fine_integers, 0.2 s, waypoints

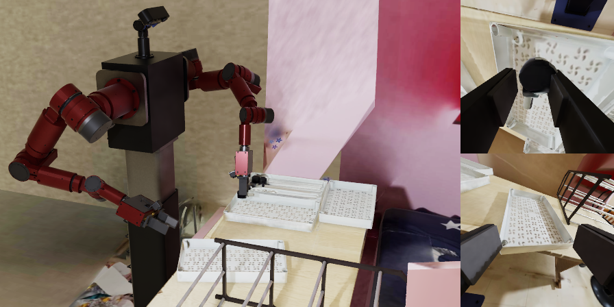R 287 -426 104, 93 0 -36, 11 -95 28, 78. L 405 -53 82, 8 -29 -95, -17 94 -30, 33. Camera 938 -1681 851, -32 88 -34, 94 34 0
28728,-42649,10439,24297,3803,16669,7768,40481,-5324,8165,-2799,30370,-4640,3266

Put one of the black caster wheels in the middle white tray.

28728,-42649,10439,24297,3803,16669,7768,40510,-5320,7737,-2811,30364,-4650,2630
